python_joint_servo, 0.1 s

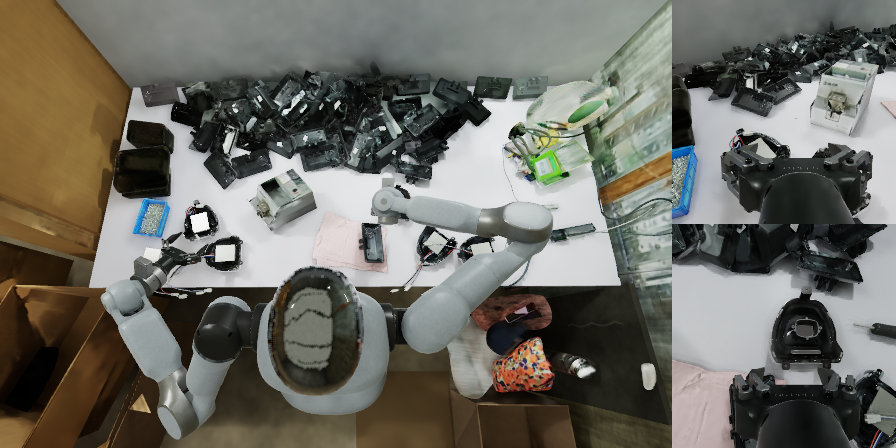R joints 23 41 -84 117 148 -12 73, 411 -221 103, 23 -16 -96, -9 -98 15, 77. L joints 111 -68 -91 -114 -14 27 69, 298 457 174, 75 -33 -57, -40 -92 -1, 102. Camera -9 -28 1302, 30 0 -95, 0 -100 0
right.servo_j([0.407, 0.716, -1.474, 2.046, 2.584, -0.206, 1.281])
right.gripper.move(0.077)
left.servo_j([1.940, -1.184, -1.590, -1.994, -0.247, 0.474, 1.207])
left.gripper.move(0.102)

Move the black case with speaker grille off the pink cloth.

right.servo_j([0.383, 0.808, -1.483, 2.119, 2.578, -0.071, 1.382])
right.gripper.move(0.067)
